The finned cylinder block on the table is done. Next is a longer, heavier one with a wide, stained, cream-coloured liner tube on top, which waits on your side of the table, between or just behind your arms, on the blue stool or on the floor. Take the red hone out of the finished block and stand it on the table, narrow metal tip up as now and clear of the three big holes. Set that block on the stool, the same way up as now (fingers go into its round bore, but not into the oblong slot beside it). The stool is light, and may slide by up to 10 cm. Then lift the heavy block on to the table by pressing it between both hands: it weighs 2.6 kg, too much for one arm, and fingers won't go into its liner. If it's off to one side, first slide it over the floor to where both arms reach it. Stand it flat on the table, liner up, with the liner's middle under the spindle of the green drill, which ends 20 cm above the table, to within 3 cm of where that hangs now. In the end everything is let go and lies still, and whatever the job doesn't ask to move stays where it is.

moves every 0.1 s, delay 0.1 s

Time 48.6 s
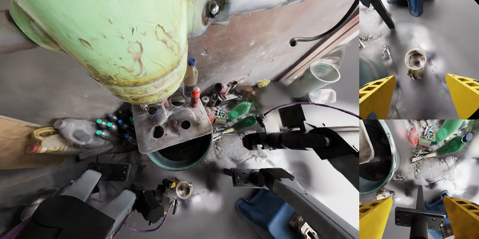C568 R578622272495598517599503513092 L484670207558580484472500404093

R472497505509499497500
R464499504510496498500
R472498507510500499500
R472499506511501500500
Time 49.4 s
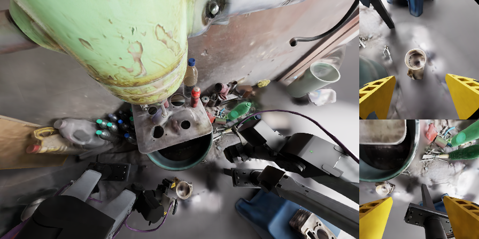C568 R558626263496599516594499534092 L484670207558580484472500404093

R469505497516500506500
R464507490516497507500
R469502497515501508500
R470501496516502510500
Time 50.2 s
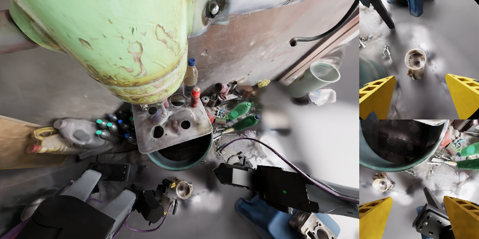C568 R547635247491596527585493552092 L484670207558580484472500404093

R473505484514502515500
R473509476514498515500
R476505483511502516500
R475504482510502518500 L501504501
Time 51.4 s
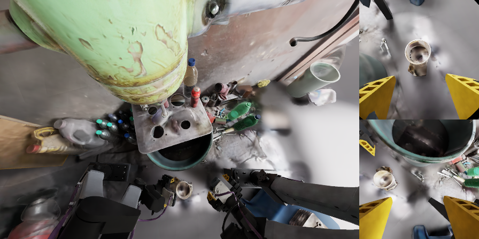C568 R539651224468581549569484571092 L481682212554582484470501404093

R474521464495499518500 L524505492495508488500
R472530457494498518500 L523511495495508488500
R500500500500500500500 L500500500500500500500
R500500500500500500500 L500500500500500500500
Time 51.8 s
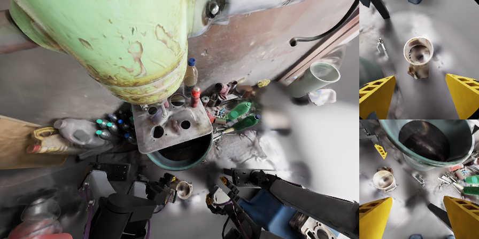C568 R538653222465576555561474574092 L482688213555581482469500405093

R501493502493505503500 L503494498
R502495503496503502500 L505496498
R502496503498502502500 L504497499
R502496503 L503497499
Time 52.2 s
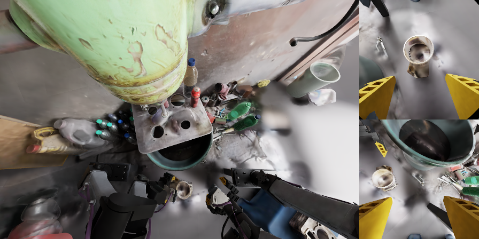C568 R538653222467579552564478574092 L482687213555581481468500405093

R502496503 L503497499
R502496503 L503497499
R494499497498501505500 L506500499499502497500
R487501492496501508500 L509503499499504495500
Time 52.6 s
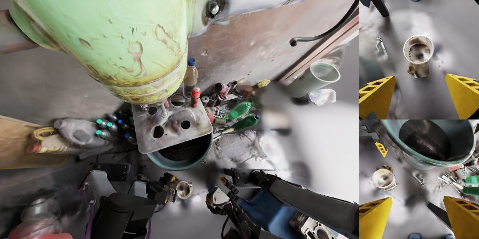C568 R538652222467579551564479574092 L482687213555581481468500405093

R477509484494501513500 L511508498498506493500
R467517476491501518500 L514512497497508492500
R467516476490501518500 L515506495497507491500
R466524474491501520500 L517502493496508490500
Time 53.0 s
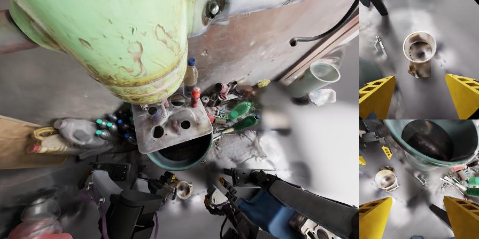C568 R535657220463579549565484574092 L482692215556580480466500406093

R466526475494499522500 L518501492496509490500
R467529476497499522500 L517503492496509490500
R465528475499498523500 L516505493496509491500
R462527472500497524500 L514506493496509491500
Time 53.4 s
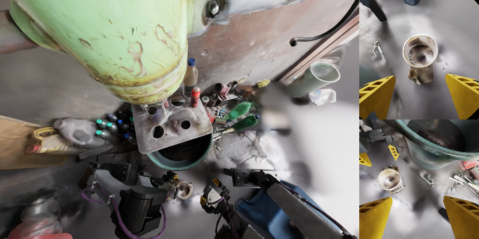C568 R532668217457576549565488575092 L485695214559577475461500408093

R460525471500497524500 L513505493496509491500
R460526470501497525500 L513505494496509491500
R461526471502498525500 L512505494496510492500
R464525473503498523500 L512505494496510492500
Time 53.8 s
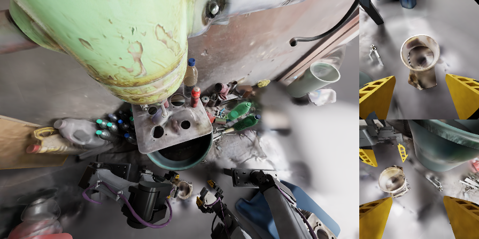C568 R526681212448569550563492577092 L488698214561573470456500410093

R467525475503498523500 L510506494496510492500
R469525477504497522500 L508507493496510493500
R471525479504497521500 L507507493497510494500
R474522481504497520500 L507506493497509494500
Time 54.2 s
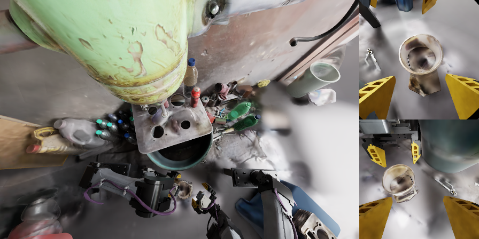C568 R520694207439560552562495578092 L490702214562570464450499413093

R476517482504498519500 L507504494497509494500
R479513483504498518500 L505504495497508494500
R481509485504498516500 L504503495498507495500
R486504489503498515500 L504501495498506495500
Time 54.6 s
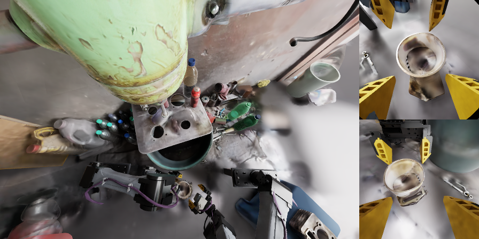C568 R516701204435554553561497579092 L490704214562569461447499415093

R488502491503498514500 L504500494498506496500
R489501491503498513500 L504500495498506496500
R488502490502498512500 L504501496498505496500
R488502490502498512500 L502502497498505497500
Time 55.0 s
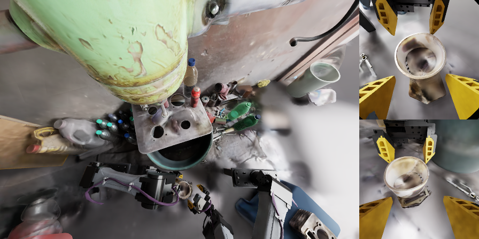C568 R515704203432551553561498579092 L491705214562567459445500416093

R489502491502498512500 L501503496498505497500
R489502491503498512500 L502502496498505497500
R491500492503498511500 L502501496498504497500
R492497492502498510500 L502500496498504497500
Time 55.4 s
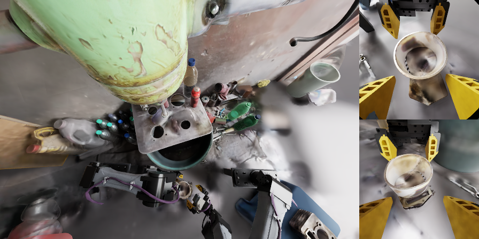C568 R513706203431549554561499579092 L491706214562567458444500417093

R493495493502498509500 L501500497499504497500
R493494493502498509500 L501499497499504497500
R493495493502498509500 L502499497499503497500
R493495493502498509500 L502499497499503497500
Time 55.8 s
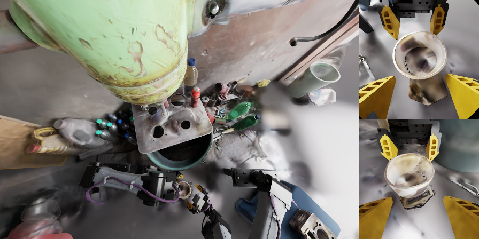C568 R513706202430548554561499579092 L491706213561566457443500418093

R494495494502499508500 L502499498
R496495497501499506500 L501498498
R497496499501500504500
R499498501
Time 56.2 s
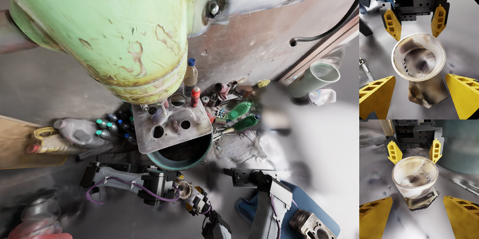C568 R511705200426542553560503580092 L492706213562564455441500419093

hold
hold
hold
hold
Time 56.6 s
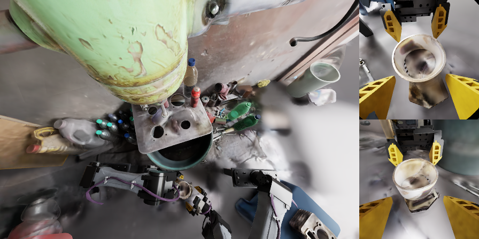C568 R512705201426541553560503580092 L492705213562564455441501419093

R496501500501497498500 L498501501501496503500
R492501501502494496500 L497502502501492505500
R490501504502493496500 L500501501501490504500
R490501508502493497500 L502501500501490503500
R492503508501495498500 L502500501501491502500
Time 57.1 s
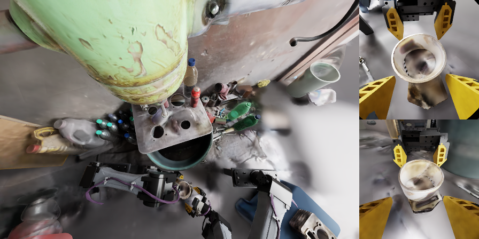C568 R509704200423541550554500584092 L492706212562565457444499417093

R492503505499497498500 L505499502501492501500
R491502503 L507499502501494499500
R491501503 L508499501501495499500
R492502505498499499500 L510499500500496498500
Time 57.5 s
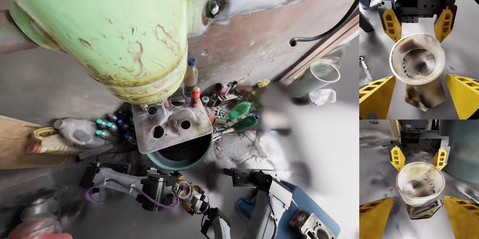C568 R507704202422540549552499585092 L492706211563566459446498416093

R493503506 L510499499500496498500
R495504505 L509499499500496498500
R497503504 L506500500501496499500
R498503502 L503501502501496500500
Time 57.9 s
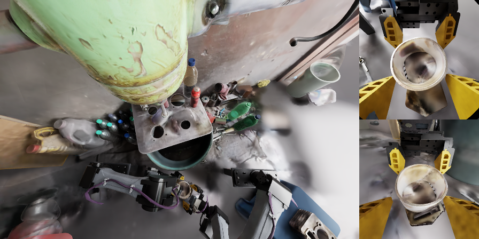C568 R506705203422539549552498585092 L494705210564564458447499415093

R499503502497500498500 L503501502501496500500
R499502502497500499500 L503501503501496500500
R498502502497500499500 L503501503501496500500
R499502502 L503501502501497500500
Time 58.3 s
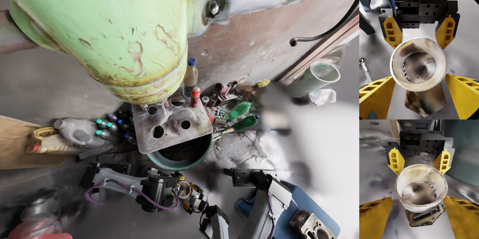C568 R505705203422539548552498586092 L494706211565565459448498415093

R499502501 L502501501
hold
hold
hold
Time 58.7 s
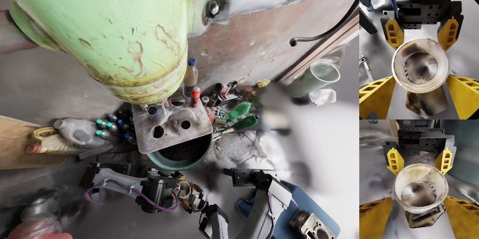C568 R505705203422541548552499586092 L495706211566565461450499414093

hold
hold
R497500504 L504500497
R493500508 L508500493499501499500
R490501509501500501500 L511500492
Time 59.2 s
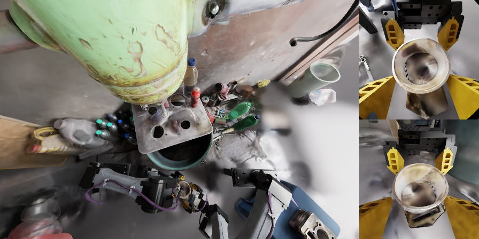C568 R505705204422541548552499586092 L496705210566564461449499414093

R489500508 L510502492499500499500
R490499504502499502500 L509502494
R490498506502500503500 L513501492499499499500
R491498506502501502467 L512500493499500499467
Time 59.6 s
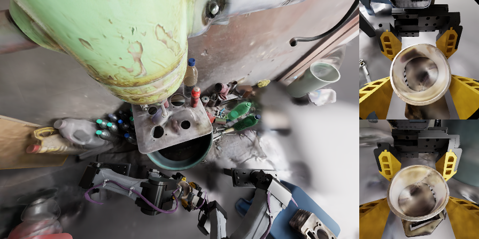C568 R503706205421540546550499586093 L497705209567563460449500414094

R491497506501502502467 L512500493499500499467
R494480496500503505468 L511483495498500495468
R495463486498503509490 L511465498497499492490
R495452482497502507490 L509455496497499493490
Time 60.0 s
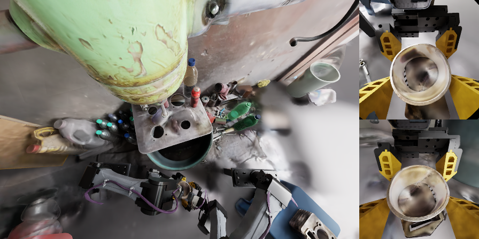C568 R504705205422542546550498587093 L497705209567563461449500414093

R496442481497502504490 L509444494498499494490
R494426478497501504490 L504428493497499495490
R493417476497501503490 L500419492496499496490
R494432479498501505490 L502434495496499496490
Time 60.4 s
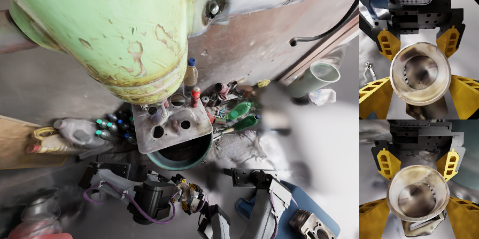C568 R504693203425548545549497587093 L497693207567564462449501414093

R493429483500500507490 L501432498496499496490
R492424486502499507490 L501428501497499495490
R488411489503497507490 L498416506497498495490
R488425489503497508490 L498431506497498494490
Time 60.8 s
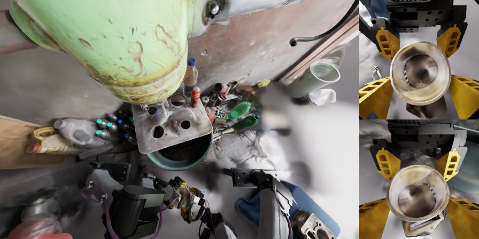C568 R502674202425551543549498587093 L495675206566564461449500414093

R486428490504496507490 L497434508497497495490
R485428493503492507490 L498433511497494495490
R482414496503488506490 L495421515496491494490
R484426492503489507490 L498433512495492493490
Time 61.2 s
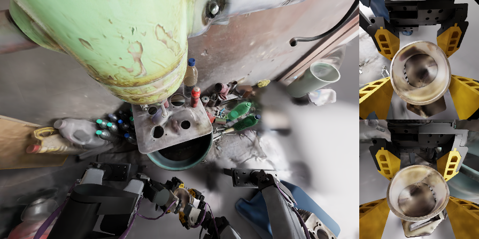C568 R500662205425551541546496589093 L493662208567566465453501412093

R482428495501488509490 L498434514495493492490
R481428499500487509490 L498435518495493493490
R478418508500484510490 L497423526496492491490
R480429500500487511490 L500435519495495490490
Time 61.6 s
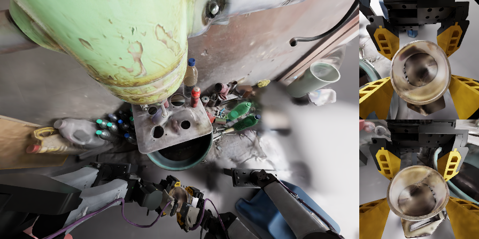C568 R496648211422552535539497592093 L489648214568567470459501409093

R479429501499486512490 L502435519495496489490
R477430506498486513490 L503434524495496488490
R475420516498484515490 L503423532495495486490
R478429506498487516490 L507432522496497485490
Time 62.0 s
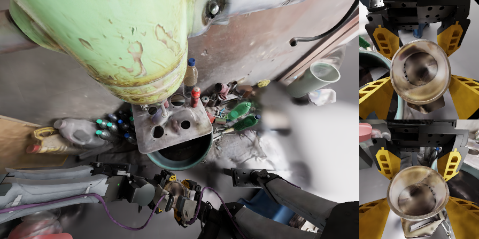C568 R492635221419552528531497595093 L485636224571567476467501406093

R479430507499487517490 L509433523497498484490
R478429510498488518490 L510431525497498483490
R477423518498487519490 L510424532497497482490
R480428508499489519490 L512429522498499481490
